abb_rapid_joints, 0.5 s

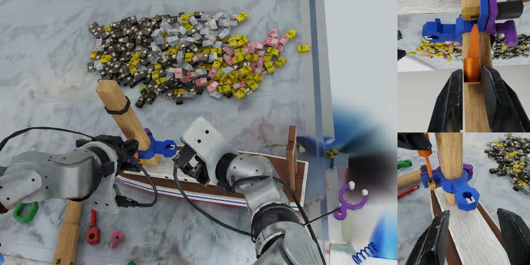R joints -39 -14 35 51 23 -16 36, 354 7 124, 48 81 -33, 86 -51 0, 43. L joints -49 50 -58 -14 85 -25 -59, 342 95 164, 71 -5 -70, 11 99 3, 15. Camera 0 -198 717, 53 25 -81, 14 -97 -21
T_ROB_R: MoveAbsJ [-39.2,-14.2,35.1,50.9,23.0,-15.7,35.6], vmax, fine, tool0;
T_ROB_R: g_MoveTo 43.2;
T_ROB_L: MoveAbsJ [-49.2,50.3,-57.6,-14.0,85.1,-25.1,-59.4], vmax, fine, tool0;
T_ROB_L: g_MoveTo 14.7;

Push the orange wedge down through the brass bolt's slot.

T_ROB_R: g_MoveTo 44.2;
T_ROB_L: MoveAbsJ [-48.9,49.5,-57.9,-13.8,85.5,-24.8,-60.6], vmax, fine, tool0;
T_ROB_L: g_MoveTo 0.0;
